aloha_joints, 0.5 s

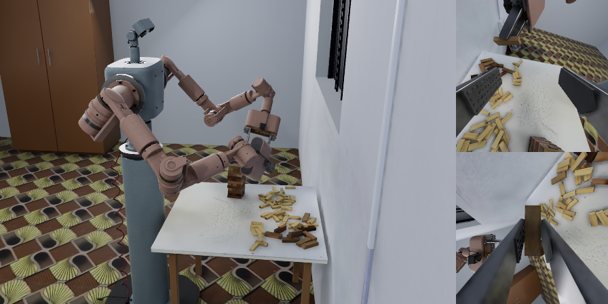R joints -41 59 44 -86 81 56 62, 553 -105 266, 34 74 -58, -32 -48 -81, 21. L joints -134 -96 109 -75 -67 94 42, 497 47 304, -14 -84 -52, -97 0 25, 82. Camera 562 -1776 946, -10 93 -34, 99 10 0
[-2.342, -1.674, 1.911, -1.315, -1.162, 1.636, 0.726, 1.00, -0.713, 1.038, 0.762, -1.502, 1.408, 0.975, 1.078, 0.26]

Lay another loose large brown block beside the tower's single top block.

[-2.320, -1.725, 1.791, -1.114, -1.357, 1.442, 0.855, 1.00, -0.834, 1.044, 0.872, -1.578, 1.570, 0.823, 1.116, 0.12]
